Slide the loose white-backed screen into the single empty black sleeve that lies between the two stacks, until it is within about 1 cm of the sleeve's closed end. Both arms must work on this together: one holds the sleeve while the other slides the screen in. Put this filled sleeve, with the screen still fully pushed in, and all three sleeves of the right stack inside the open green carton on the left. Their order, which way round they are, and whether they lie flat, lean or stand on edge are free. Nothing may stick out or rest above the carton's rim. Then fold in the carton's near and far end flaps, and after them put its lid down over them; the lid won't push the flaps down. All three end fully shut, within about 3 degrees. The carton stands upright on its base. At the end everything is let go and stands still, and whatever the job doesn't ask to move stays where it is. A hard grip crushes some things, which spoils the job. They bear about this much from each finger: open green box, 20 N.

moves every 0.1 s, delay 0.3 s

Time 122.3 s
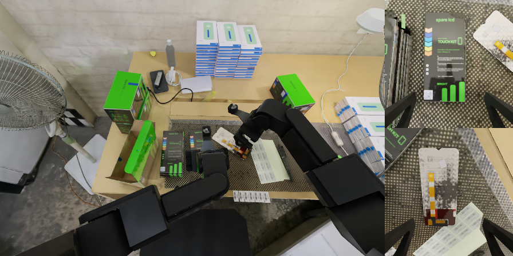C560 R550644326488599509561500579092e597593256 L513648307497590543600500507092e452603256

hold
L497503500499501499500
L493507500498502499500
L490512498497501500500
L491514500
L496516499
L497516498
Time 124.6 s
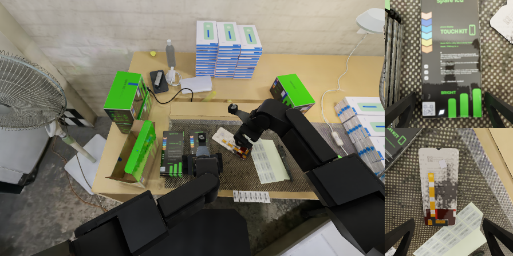C560 R550644326488599509561500579092e597593256 L510659307498590543600500504092e450605250

R482522503495501493500 L502501499499500500468
R476525503494501493500 L501501500499500500481
R472526500494499497500e477501520 L502501500499500500484
R482528501496500496500e483498519 L502501500499500500484
R493524500497500496500 L501494500499500500484
R498519498498500498500 L501487499
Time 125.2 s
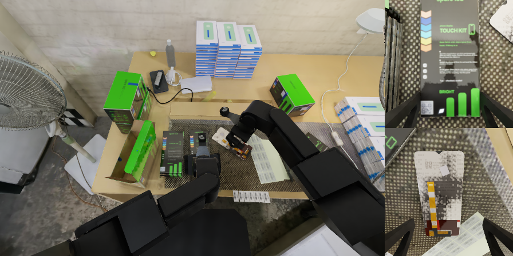C560 R545651327495600503562500578092e591594261 L510659306498591542600500505077e450605251

R495511498 L499473499
R495505499 L500465499502502499490
R495502499 L499468506504502499490
R495502498 L498472506504501499490
R496502498e500497504 L499476501503501499490
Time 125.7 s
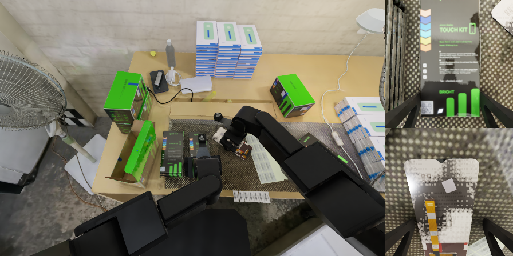C560 R543660328499600500563500578092e588593265 L510656302497593537600501506077e450605251

R495502498e501496505 L498477501503502499490
R496502498 L498480503503501500490
R499502497 L498482505503501500490
R499502498 L499485504e497499499
R499502498 L497486505503501500490e497500496
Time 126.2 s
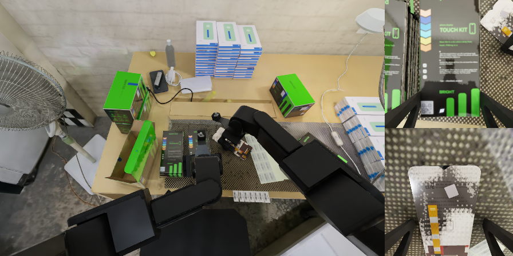C560 R541660328499600501562500578092e588593267 L509646301498592538600500506077e446603255

R500501498 L497489501
R501502498 L498490498
R500502498 L498490499
R500502498 L497493501e498501495
R501502498e504496503 L498495502e498501495
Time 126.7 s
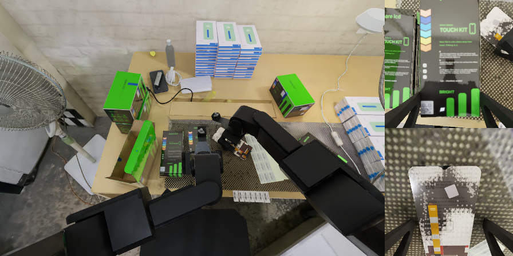C560 R541660328499600501562500578092e588593267 L508641301498592540600500505077e445603256

R501502498e504496503 L499498499
R500502497 L500497500
R500502497 L499496501
R500502497 L499496501
R500501498 L500496501
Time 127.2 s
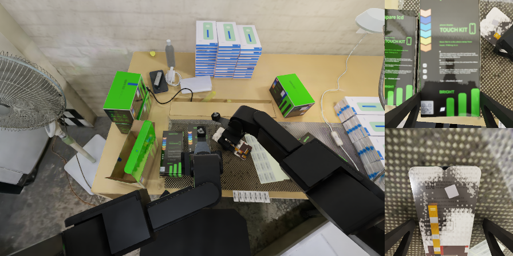C560 R541660328499600501562500578092e588592268 L508640301498592540600500504077e445603255

R499501498 L500498501
R500502497
R500502497
R499501497499500500460
R499501498499500500460
R500500497499500500472
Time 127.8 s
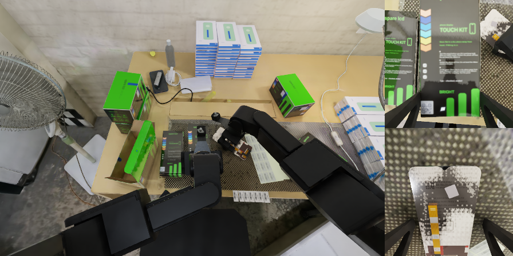C560 R541660328499600501562500578092e588592268 L508639301499591541600500504077e445603255

R501500498500500499480
R501499499500501500480
R499499499500501500480
R499498499
R499498499
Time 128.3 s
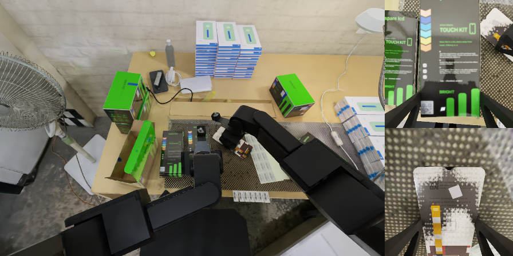C560 R541660328499600501562500579071e588592268 L508639301499591541600500504077e445603255

R500493499
R499488500
R502476499501497501490e515492501 L500499501e501502492
R506466498501496502490e523488501 L500499501500502500490e500502492
R518457498503491500490 L499500502499506499490
R519450498503489501490 L500498505500512500490
R524453496504484501490 L493496514502519501490
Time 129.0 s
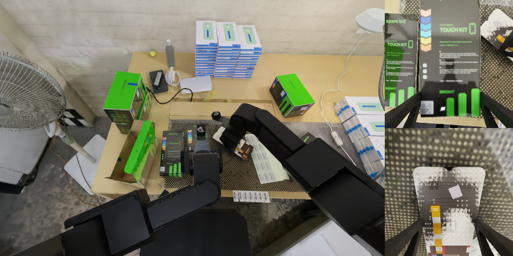C560 R542656326499600497561502579071e591591267 L507639302498591541600500504078e444603254

R531460494505480502490e548461503 L490496521503525501490
R532472493504480501490e546457506 L488491527505527501490
R532482491504478497490 L490492524503528501490
R508491492502484500490 L490492524503528501490
R489494494501487501490e505485512 L490493524504528502490
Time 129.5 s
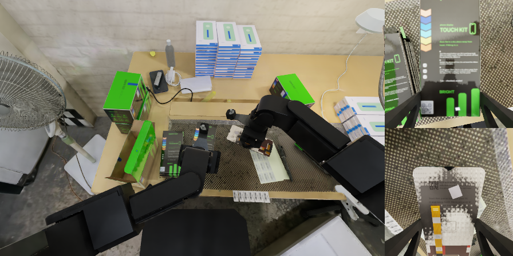C560 R555639321498600498539502592071e608581266 L508640304513592537596498473078e435600257

R481493502501492501490e498487519 L489495525504528502490
R479491507502495500490 L488497524503528502490
R484493506 L484500526503527503490
R485495502 L484500526502527503490
R489495502e499489513 L485500526502527503490
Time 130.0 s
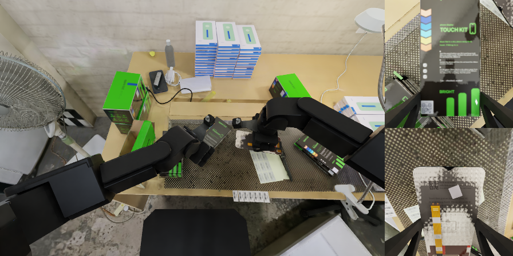C560 R558637318500600499518501598071e615571270 L507637312533590527569497427078e420588270

R493495503e502485513 L485501527502527503490
R496493503 L484502526501527503490
R501494502 L483502527502526504490
R499494501 L486501526502522503490
R498494501e503488508 L491501522501520503490
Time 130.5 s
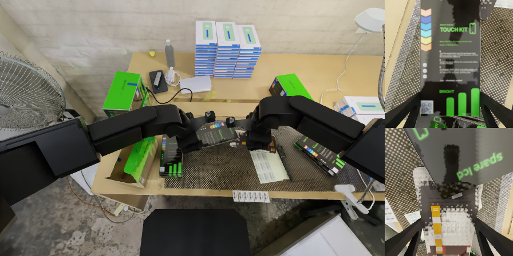C560 R554638319499600500517500599071e614569274 L505636320543590509521499402078e415573285

R499495501e503486510 L495501515501514502490
R502495502 L495500513501509502490
L495500506500505502490
R498500499 L497500506
R498500499 L501498502
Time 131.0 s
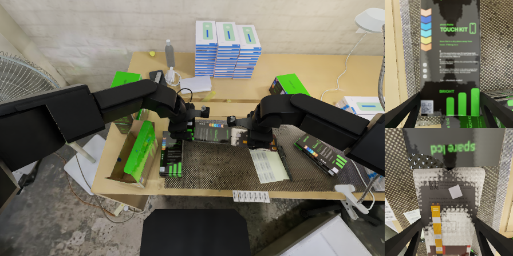C560 R554636319500600501516499599071e615566276 L501636327543590495486501401077e420562297

L500498502
L500498502
L501498502
R500498501 L500498503
L500498502
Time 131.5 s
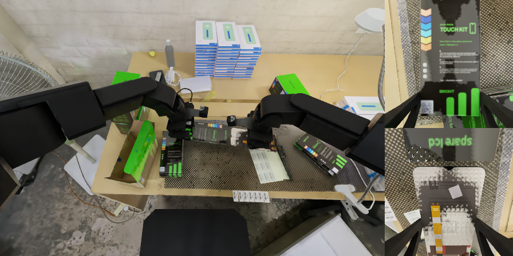C560 R554636319499600500517500599071e615566276 L500637328542591494484500401077e420561298

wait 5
R498499502
R495498504
R495498504
R498500502e498494507
R497501500e498495506
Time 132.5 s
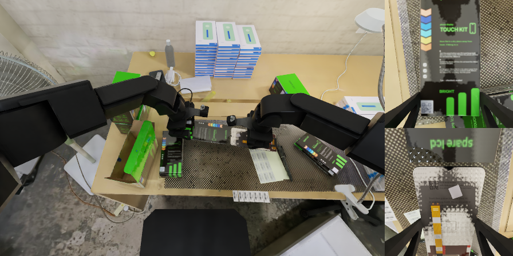C560 R553636319499600501517499599071e615565276 L500636329541591494483501401077e421561298

hold
hold
hold
R498501501
R495501502
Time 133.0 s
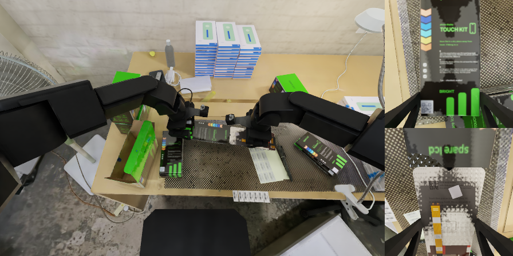C560 R552635320499600501516499599071e615564278 L500636329541591494483501401077e421561298

R493502502
R491501503
R492500503e494494511
R492500503e495492512
R496499503
R497500501
R498501499
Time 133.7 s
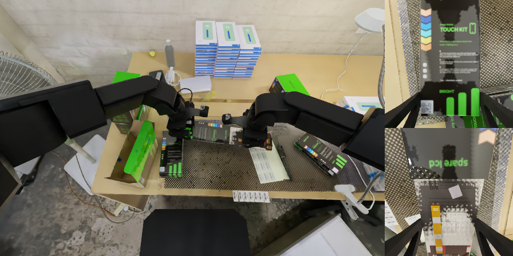C560 R550636320499600501517499599071e613564280 L500636329541591494483501401077e421561298

hold
hold
hold
hold
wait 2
R493500502
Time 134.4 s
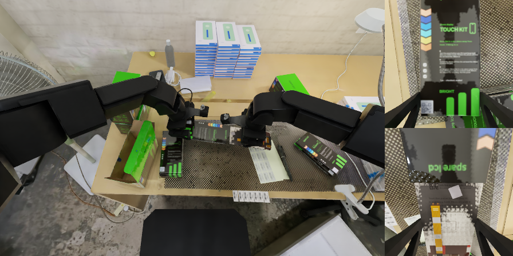C560 R549636321499600501517499599071e612563282 L500636329541591494483501401077e421561298

R488500502
R485500502
R491499501
R495499502e496492509
R495499502e496491510
R496499503
R493500501
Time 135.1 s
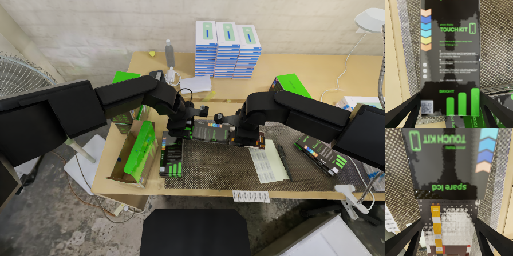C560 R544636321498600500517500599071e609564284 L500636329541591494483501401077e421561298

R492500500
R493499501
R497499501e497494506
Re499493505
R503499501
